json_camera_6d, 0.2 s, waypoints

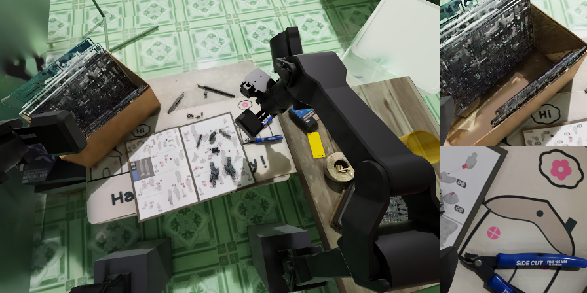R 108 -97 536, -19 8 98, 71 -68 19, 86. L -307 -45 330, -11 -52 84, 99 -14 5, 86. Camera 584, 0 -29 -96
{"right": {"position": [0.108, -0.097, 0.536], "rotation": [-0.680, -0.730, -0.068, 0.710, -0.678, 0.191], "gripper": 0.086}, "left": {"position": [-0.307, -0.045, 0.330], "rotation": [-0.094, -0.840, -0.534, 0.989, -0.140, 0.047], "gripper": 0.086}}

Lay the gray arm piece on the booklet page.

{"right": {"position": [0.150, -0.109, 0.521], "rotation": [-0.620, -0.758, -0.204, 0.727, -0.652, 0.213], "gripper": 0.086}, "left": {"position": [-0.307, -0.045, 0.330], "rotation": [-0.093, -0.840, -0.535, 0.989, -0.139, 0.047], "gripper": 0.086}}
